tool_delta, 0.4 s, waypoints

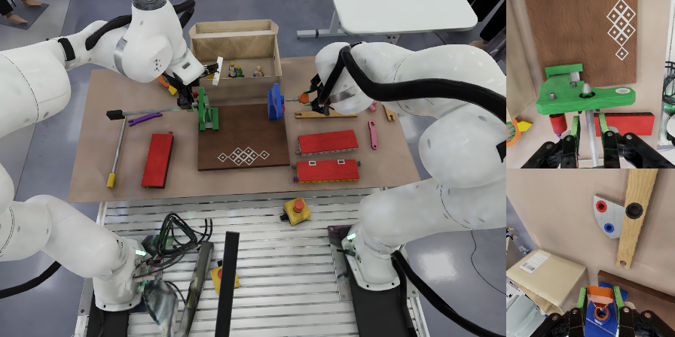R 184 841 673, -46 79 40, 5 47 -88, 39. L -202 750 579, 3 100 0, 6 0 -100, 26. Camera 939, -1 90 43, 100 1 0

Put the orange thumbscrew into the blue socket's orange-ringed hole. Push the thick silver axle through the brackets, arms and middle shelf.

R500500500500500500461 L456501459500512501499
